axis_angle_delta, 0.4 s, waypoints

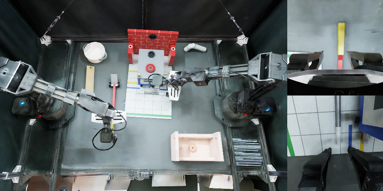R 79 -124 42, 2 22 -98, 100 -9 0, 32. L -69 151 72, 1 -3 -100, 1 100 -3, 48. Camera -256 16 965, 33 -1 -95, -1 -100 1

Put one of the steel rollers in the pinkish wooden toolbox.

right position: -0.2 0.4 0.1; rotation: 0.94 -0.07 0.34 1.0; gripper: 3.2
left position: -0.9 1.2 -2.2; rotation: 0.94 0.34 0.07 2.2; gripper: 4.8
